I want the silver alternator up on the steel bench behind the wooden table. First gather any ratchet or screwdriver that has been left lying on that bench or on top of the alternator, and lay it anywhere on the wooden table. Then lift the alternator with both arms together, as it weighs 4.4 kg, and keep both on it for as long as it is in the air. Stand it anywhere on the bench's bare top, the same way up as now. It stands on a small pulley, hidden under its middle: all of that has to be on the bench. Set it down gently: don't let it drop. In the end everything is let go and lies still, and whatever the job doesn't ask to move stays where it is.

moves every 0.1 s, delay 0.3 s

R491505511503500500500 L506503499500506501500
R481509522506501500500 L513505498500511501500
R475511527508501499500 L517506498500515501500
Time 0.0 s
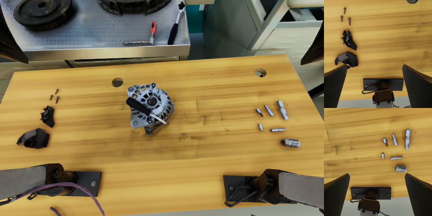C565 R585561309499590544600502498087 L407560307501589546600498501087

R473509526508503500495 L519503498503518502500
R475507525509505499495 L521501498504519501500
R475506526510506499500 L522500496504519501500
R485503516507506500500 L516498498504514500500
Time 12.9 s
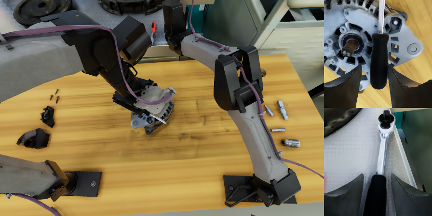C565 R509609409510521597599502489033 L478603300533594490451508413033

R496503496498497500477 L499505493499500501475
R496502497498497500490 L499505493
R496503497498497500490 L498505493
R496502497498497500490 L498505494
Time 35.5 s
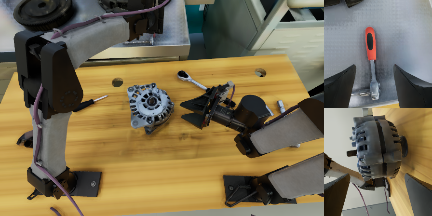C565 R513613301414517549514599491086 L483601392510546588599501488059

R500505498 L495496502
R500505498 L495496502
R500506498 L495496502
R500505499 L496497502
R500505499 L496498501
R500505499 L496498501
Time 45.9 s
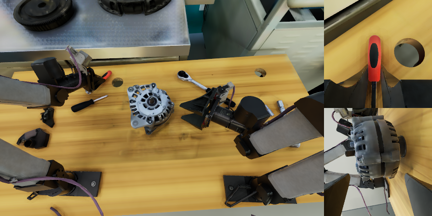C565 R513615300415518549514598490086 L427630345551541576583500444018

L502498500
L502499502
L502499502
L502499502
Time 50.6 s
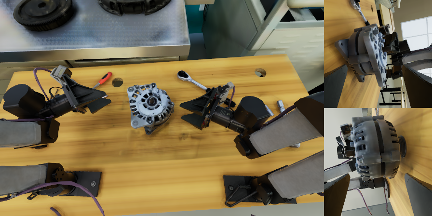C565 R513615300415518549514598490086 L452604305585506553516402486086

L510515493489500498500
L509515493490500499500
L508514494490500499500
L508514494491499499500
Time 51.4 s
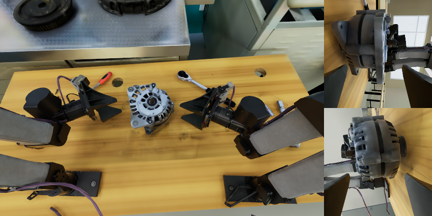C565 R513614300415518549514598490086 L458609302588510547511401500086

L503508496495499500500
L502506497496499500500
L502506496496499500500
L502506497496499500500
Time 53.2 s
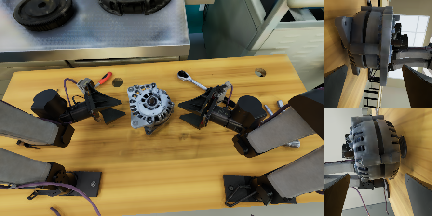C565 R511615301414517548514598490086 L462612301588512546511401504086

R493502508 L511506508496497500500
R493502507 L511504510498497500500
R495502506 L508504510498497500500
R496503505 L507503510
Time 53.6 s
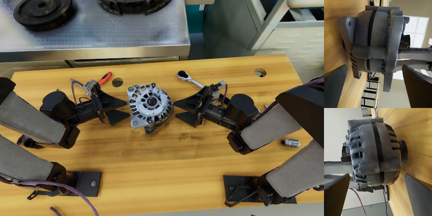C565 R508616303414517548515598490086 L465615301588513546511401508086

R496503505 L507503510
R495503505 L509503509
R497502504 L506502508
R499502503 L503502507
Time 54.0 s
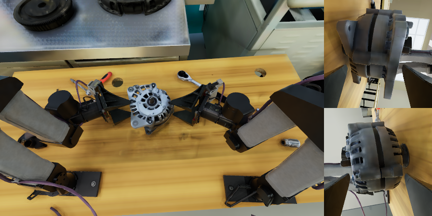C565 R506616304414517549514598491086 L468616302588514546511401509086

R500503501 L501501506
R500502501 L501500504500500499500
R500502501 L500498503
R501502501 L501499503
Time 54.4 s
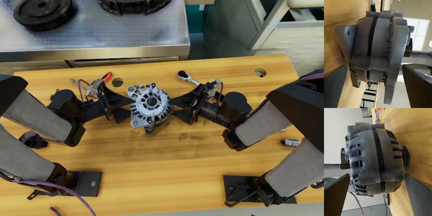C565 R505617305414517549514599491086 L470616304587514547512401509086

R501502501 L501499502
R500502501 L501499503
R501502501 L500499503
R501502501 L500499503
R501502501 L501499502
R501502501 L501499502
R501502501 L501499502
R501502501 L501499502
R501502501 L501499502
L501499502
L500499502
L500500502
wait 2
R499501502 L500499504
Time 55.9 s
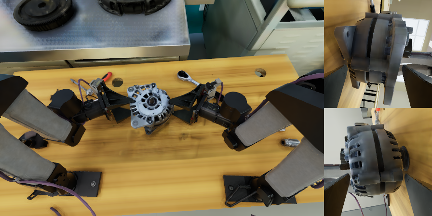C565 R505617305415517549514598490086 L470616304587514547511401508086

R498500504 L499499507
R498500504 L499499506
R498499503 L499501503
L498501502
L498501502
L498501502
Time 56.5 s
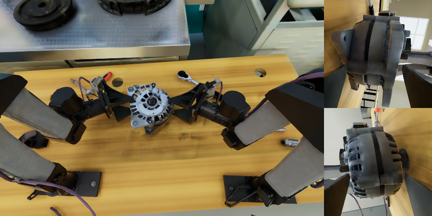C565 R504617306415518549515598490086 L470615305588513546511401508086

R500500498 L498502501
R501500498 L499502499
R501500498500500500460 L499502499500499500460
R500500498500500500460 L499502500499499500460
R501504497499500498460 L499502500499499500460
R499504494500498498460 L499501499500500500460
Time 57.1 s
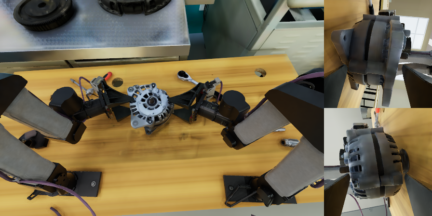C565 R504616307415516550513599490071 L470615305588513546511401507069

R499504494500498498460 L499501499500500500460
R499504494500498498460
R499504494
R499504494
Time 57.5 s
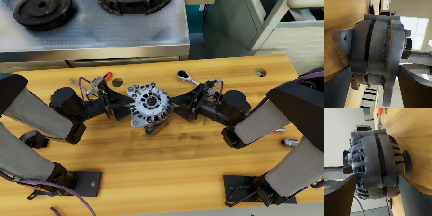C565 R504616307415516551513599489064 L470615305588513546511401508069

R499504494
R499503494
R499503495
R499503495
R499502495
R499502495
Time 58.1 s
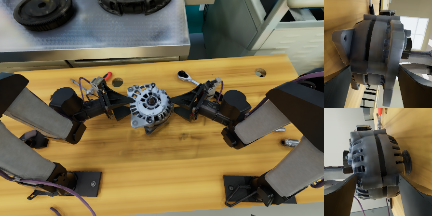C565 R504616307415516551513599489064 L470615305588513546511401508069

R499502495
R499502495
R499502495
R499502495
R499502495
R499493498502499500490 L500492500502500500490
R499484502503500502490 L501484502504500499490
R498476503505500504490 L501476502507501498490
R497470503507499505490 L501469502510501497490
R497462503509499506490 L502461502512502497490
R496454503511499508490 L502454501514502496490
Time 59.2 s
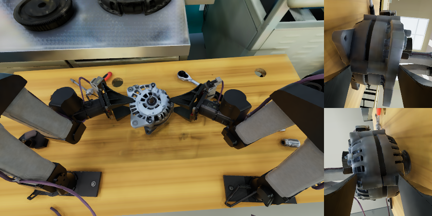C565 R505616307416518551514598488063 L470615305588514546511401508069

R496447503513498510490 L503447501517503494490
R496439503515498512490 L503440502519504493490
R496439504515498512490 L504441503519504493490
R497440505516498513490 L505441504519505492490
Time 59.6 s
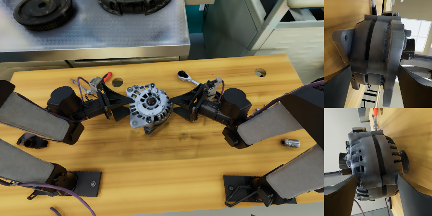C565 R505616307417522551517598486062 L469615305587517547514401510069

R497440506516498513490 L505442506520505492490
R497440506516498514490 L506442507520505492490
R497440506516498514490 L506442507520505491490
R497440506516498514490 L506442507520505491490
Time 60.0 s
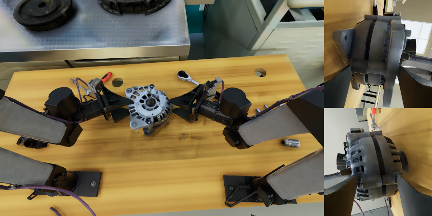C565 R504616306417523550518597485062 L469615303586518548515402511069

R497440506516498514490 L506442507520505491490
R497440506516498514490 L506442507519506491490
R497440506516498514490 L506443507519506491490
R497440506515498514490 L506442507519506491490
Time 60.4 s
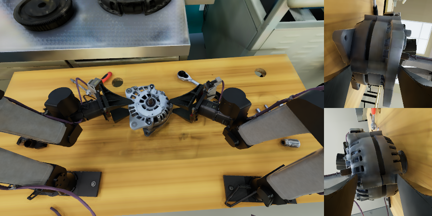C565 R504616306417523550519597486061 L469615303586518548515402511069

R497440506515498514490 L506442507519506491490
R497440506516498514490 L506442507519506491490
R497440506516498514490 L506442507519506491490
R497440506516498514490 L506442507519506491490
R497440506516498514490 L506443507519505491490
R497440506515498514490 L506443507519505491490
R497440506515498514490 L506443507519505491490
R496440505516498514490 L506443506519506491490
R496440505515498514490 L506443506518506491490
R497440505515498514490 L506444506518506491490
R497440506515498514490 L506444506518506491490
R497440506515498514490 L506444506518506491490
R497440506515498514490 L506444506518506491490
R497440506515498514490 L506444506518506491490
R497440506515498514490 L506444506518506491490
R496441504515497514490 L506444506518506491490
R495444503514497514490 L506445506517506491490
R495447503512497513490 L506447505516506492490
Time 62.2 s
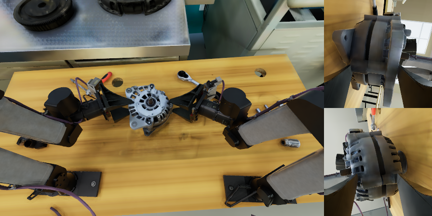C565 R505616307417523551519597487061 L469614304586518548515402509069

R495450502510497513490 L506449505515506492490
R495450502510497513490 L506450505515506492490
R495451502510497513490 L506451505514506492490
R495451502510497513490 L506451505514506492490
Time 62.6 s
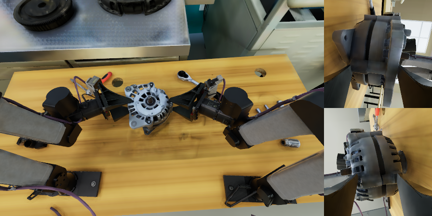C565 R505614307417521552518598490061 L468613304586516549515401506069

R495451502510497513490 L506451505514506492490
R495451502510497513490 L506450505514506492490
R495451502510497513490 L506450505514506492490
R496455502509497512490 L507453504513506492490
R496466501506497509490 L507463504510505493460
R496478500502498507490 L507473503505505495460
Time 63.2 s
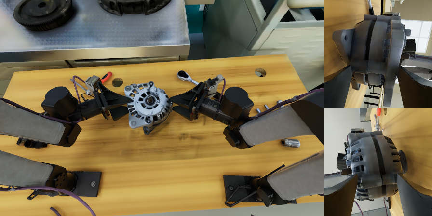C565 R505613307417519552517598491061 L468611304586515549514401504066

R496484501500499506490 L506479503503505495460
R496487501499499505490 L506481503502504496490
R496490501499499504490 L506484503502504496490
R496493501498500504490 L506486504501504496490
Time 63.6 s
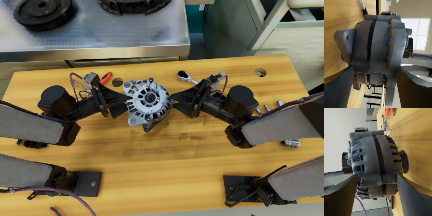C565 R505609308416514552514599495061 L468608305586511549513401501063

R497494501498500503490 L506487504501504496490
R497493502499500503490 L506486504501504496490
R497492502499500504490 L506485504502504496490
R497490502501500504490 L506483505503503496490
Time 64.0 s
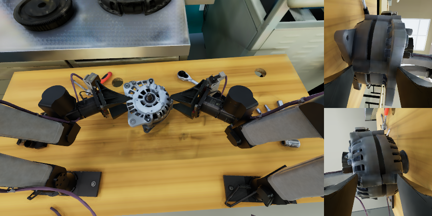C565 R505610307416516551514599493061 L468609304587512549513401503063

R497490502500500504490 L506483505503503496490
R497490502500500504490 L506483505503503496490
R497490502501500504490 L506483505503503496490
R497490502501500504490 L506482505503503496490
R497490502500500504490 L505483505503503496490
R496491502500500504490 L504484505503502497490
R496491501500500504490 L504485504502502497490
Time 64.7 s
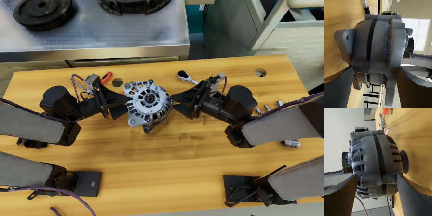C565 R505610307416516551514599492061 L468610304587513548512401504063

R496492501500500503490 L504485504503502497490
R496492501500499503490 L504485504503502497490
R496491501500499504490 L504485504503502497490
R496491501500499504490 L504485504503502497490
R496491501500500503490 L504485504503502497490
R495492501500499503490 L503486504502502497490
R495492500501499503490 L503488503502502498490
R494493500501499503490 L503490502502502498490
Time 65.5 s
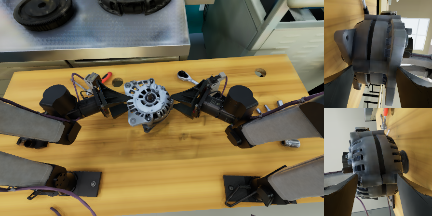C565 R505610308416516552514599492061 L469609305587512548512401503063

R494494499 L502490501502501498490
R494494499 L502491500
R494495498 L502492499
R494494499 L502492499
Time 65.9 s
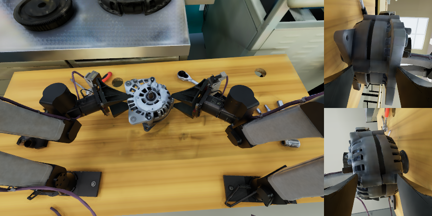C565 R506609308416515553513599492061 L469608306587511547511401503063

R494495498 L502492499
R493495498 L502492499
R494495498 L502492499
R494495498 L502493499
R493495498 L502492499
R493495498 L502493499
R494495498 L502493499
R494495498 L502493499
R491486506500497502490 L504483506501502498490
R488477513500496502490 L507473514501504498490
R484464521501494502490 L509461521503505497490
R481451527506492503490 L511447525508505497490
R480443529508492504490 L510439527510505496490
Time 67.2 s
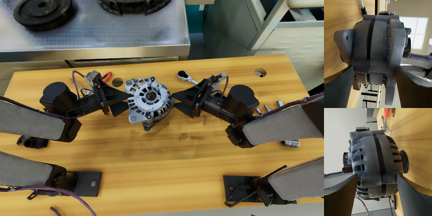C565 R506609309417517553513598489061 L469608307588512546511401506063

R479439528509491504490 L510435526511506496490
R478440527508491504490 L510436524510507495490
R478440526508490504490 L512437522510508496490
R478442527508490504490 L513438524509509496490
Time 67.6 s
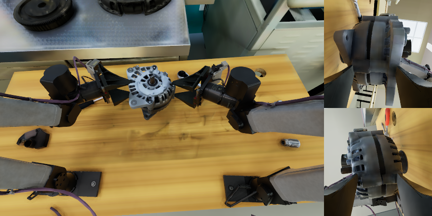C565 R506602320418522553515597483061 L470600319587514548511401511063

R477443528508489503490 L514440527509510496490
R476448530508489503490 L515446529509511496490
R475457532507489502490 L516456531507511496490
R474471521504488502490 L515469520504510497490
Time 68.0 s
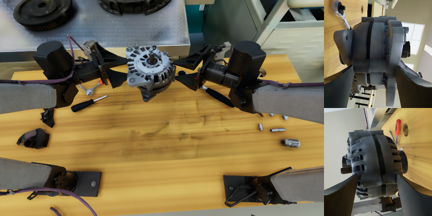C565 R507593330419521554514597482061 L470591329586513549510401509062

R472480521503487502490 L516477520503509498490
R471483524503486503490 L518479522503509499490
R471481520504486503490 L517477519505508499490
R470477522506487503490 L519471521507508499490
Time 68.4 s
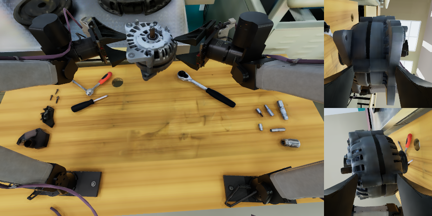C565 R507584343420520556514598485061 L470582342588508547507400505062

R469472524507486503490 L520466523508508498490
R469471519508486503490 L520465519509508498490
R467470520508486503490 L521464520509508498490
R466471521506486503490 L523463521508509499490
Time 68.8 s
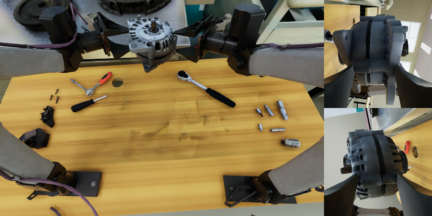C565 R507586353419522555514597482061 L470584353588510546507401509062

R466472515507486503490 L523464515508509499490
R465471516508486503490 L524462516510509499490
R464469518507485503490 L526460518509509499490
R463468513508485503490 L526458513510509499490
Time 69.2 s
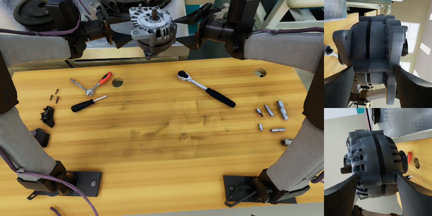C565 R507585366419521555514598483061 L470583365588509547506401508062

R462465513509485503490 L528455513512509499490
R460463514509485503490 L529452515511510499490
R460462509510485504490 L529450509513510498490
R459461505511485504490 L530448506513510498490
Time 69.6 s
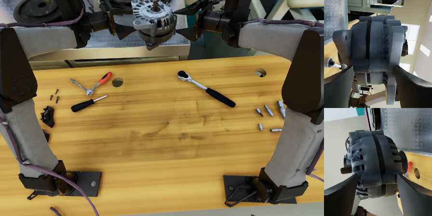C565 R508587378420522555514597481061 L471584377588511547507401510062

R458460503509484503490 L531447503511510499490
R458463496509484503490 L531451497511510499490
R458467486510485503490 L530455487512510499490
R459471478508485503490 L531459480510511499490
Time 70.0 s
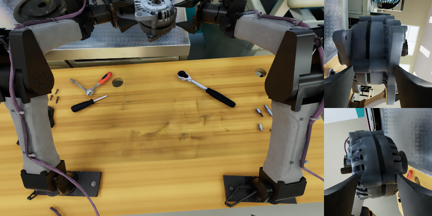C565 R508587388420522555514597481061 L471584388588510547507401509062

R459472477508485503490 L530461479510511499490
R459473477508485503490 L530462479510510499490
R459473477508485503490 L530463479510510499490
R459474477508485503490 L530465480509510499490
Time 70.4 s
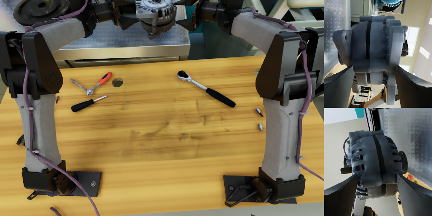C565 R508589393420523555514597480061 L471587392587511547507401510062

R460476477507485502490 L530467480509510500490
R460479477507485502490 L530470480508510500490
R460481478507486502490 L530472481508510500490
R460481478507486502490 L530473481508510500490
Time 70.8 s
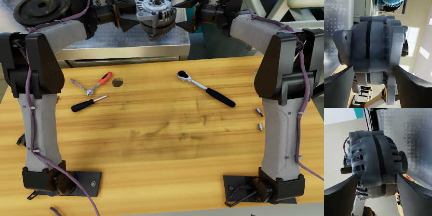C565 R508591393420523555514597480061 L471589392587511547507401511062

R461482478507486502490 L530474481508509500490
R461482477507486502490 L530475481508509500490
R461483477506486502490 L529476481507509500490
R462485477505486502490 L529479481506509500490
